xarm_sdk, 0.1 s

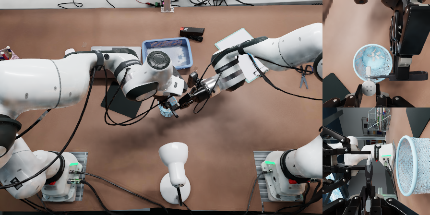R 248 -14 157, -49 87 0, -1 0 -100, 14. L 278 44 167, 0 0 -100, -85 -52 0, 27. Camera -46 29 1028, 32 2 -95, -1 -100 -2
right.set_servo_cartesian([247.7, -14.4, 157.0, -89.8, 0.2, 29.5])
right.set_gripper_position(131)
left.set_servo_cartesian([277.6, 44.3, 166.6, -179.9, -0.4, -58.7])
left.set_gripper_position(256)

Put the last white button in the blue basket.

right.set_servo_cartesian([246.8, -15.2, 155.8, -89.8, 0.2, 29.6])
right.set_gripper_position(262)
left.set_servo_cartesian([279.7, 39.6, 165.8, -180.0, -0.3, -58.8])
left.set_gripper_position(0)
